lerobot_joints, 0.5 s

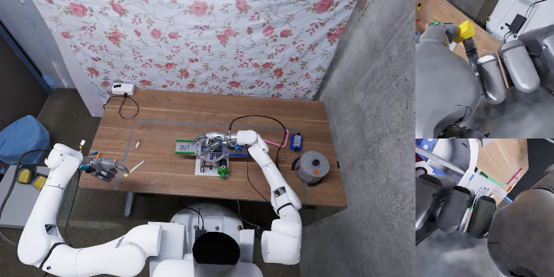R joints -25 -25 -35 -81 4 3 57, 489 72 157, -63 58 -52, -78 -48 41, 91, tips -73 -112 227, -72 -225 227, -21 -142 134, -1 -145 130, 17 -145 120. L joints 110 75 -61 -107 -31 62 -75, 302 376 263, -41 -88 -23, 12 19 -97, 9, tips -71 157 212, -72 177 214, -35 150 115, -15 151 116, 7 157 113. Camera -93 26 1264, 51 0 -86, 5 -100 2
{"right_j1.pos": -24.8, "right_j2.pos": -25.4, "right_j3.pos": -34.7, "right_j4.pos": -80.9, "right_j5.pos": 3.7, "right_j6.pos": 3.5, "right_j7.pos": 56.8, "right_grip.pos": 97, "right_thumb_x.pos": -72.8, "right_thumb_y.pos": -112.3, "right_thumb_z.pos": 227.0, "right_index_x.pos": -71.5, "right_index_y.pos": -225.4, "right_index_z.pos": 227.3, "right_middle_x.pos": -20.6, "right_middle_y.pos": -141.8, "right_middle_z.pos": 133.6, "right_ring_x.pos": -0.8, "right_ring_y.pos": -144.8, "right_ring_z.pos": 130.1, "right_little_x.pos": 17.3, "right_little_y.pos": -145.5, "right_little_z.pos": 119.6, "left_j1.pos": 110.2, "left_j2.pos": 75.1, "left_j3.pos": -60.6, "left_j4.pos": -106.6, "left_j5.pos": -30.5, "left_j6.pos": 61.9, "left_j7.pos": -75.5, "left_grip.pos": 10, "left_thumb_x.pos": -71.4, "left_thumb_y.pos": 157.2, "left_thumb_z.pos": 212.4, "left_index_x.pos": -72.0, "left_index_y.pos": 176.7, "left_index_z.pos": 213.5, "left_middle_x.pos": -35.4, "left_middle_y.pos": 149.6, "left_middle_z.pos": 114.9, "left_ring_x.pos": -15.4, "left_ring_y.pos": 151.2, "left_ring_z.pos": 115.5, "left_little_x.pos": 7.4, "left_little_y.pos": 157.2, "left_little_z.pos": 113.0}

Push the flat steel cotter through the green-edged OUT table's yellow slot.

{"right_j1.pos": -24.8, "right_j2.pos": -25.4, "right_j3.pos": -34.7, "right_j4.pos": -80.9, "right_j5.pos": 3.7, "right_j6.pos": 3.5, "right_j7.pos": 56.8, "right_grip.pos": 100, "right_thumb_x.pos": -72.7, "right_thumb_y.pos": -112.6, "right_thumb_z.pos": 227.1, "right_index_x.pos": -71.3, "right_index_y.pos": -224.7, "right_index_z.pos": 227.6, "right_middle_x.pos": -20.6, "right_middle_y.pos": -141.8, "right_middle_z.pos": 133.6, "right_ring_x.pos": -0.9, "right_ring_y.pos": -144.9, "right_ring_z.pos": 130.0, "right_little_x.pos": 17.3, "right_little_y.pos": -145.5, "right_little_z.pos": 119.5, "left_j1.pos": 104.0, "left_j2.pos": 72.1, "left_j3.pos": -52.7, "left_j4.pos": -113.9, "left_j5.pos": -50.3, "left_j6.pos": 72.1, "left_j7.pos": -52.5, "left_grip.pos": 0, "left_thumb_x.pos": -71.4, "left_thumb_y.pos": 157.2, "left_thumb_z.pos": 212.4, "left_index_x.pos": -72.0, "left_index_y.pos": 176.7, "left_index_z.pos": 213.5, "left_middle_x.pos": -35.4, "left_middle_y.pos": 149.6, "left_middle_z.pos": 114.9, "left_ring_x.pos": -15.4, "left_ring_y.pos": 151.2, "left_ring_z.pos": 115.5, "left_little_x.pos": 7.4, "left_little_y.pos": 157.2, "left_little_z.pos": 113.0}
